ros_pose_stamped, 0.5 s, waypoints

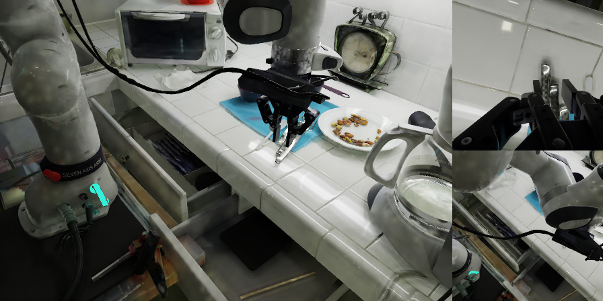R 359 -296 270, 0 0 -100, -26 97 0, 29. Camera -131 -672 691, 52 60 -60, 76 -65 1
pose: {position: {x: 0.3587, y: -0.2960, z: 0.2697}, orientation: {x: -0.130, y: 0.992, z: -0.001, w: 0.001}}
gripper: {position: 0.0289}

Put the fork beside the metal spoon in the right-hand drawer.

pose: {position: {x: 0.3606, y: -0.2940, z: 0.2165}, orientation: {x: -0.131, y: 0.991, z: 0.002, w: -0.004}}
gripper: {position: 0.0295}
